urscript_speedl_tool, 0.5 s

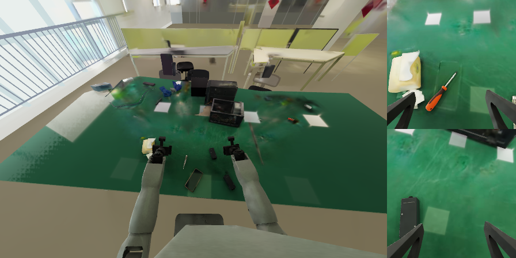R 289 781 442, 2 71 71, 99 -13 10, 76. L -235 747 427, -9 64 76, 99 15 0, 89. Base. Camera 959, 0 78 63, 100 0 0

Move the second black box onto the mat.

speedl(in_tool([-0.012, -0.123, 0.069, 0.19, -0.17, -0.03]), a=5) # right
rq_move(38) # right
speedl(in_tool([0.000, 0.000, 0.000, 0.00, 0.00, 0.00]), a=5) # left
rq_move(2) # left
set_base([0.000, 0.000, 0.000])
